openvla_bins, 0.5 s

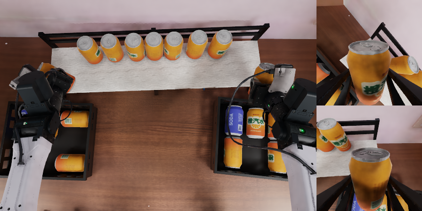R 340 -75 671, 4 -60 80, 100 3 -3, 65. L -336 -89 679, -26 -57 78, 64 -71 -31, 66. Camera 849, -1 -19 -98

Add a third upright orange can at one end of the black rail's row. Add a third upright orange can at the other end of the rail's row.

117 87 128 183 126 120 67 134 97 132 169 95 174 67
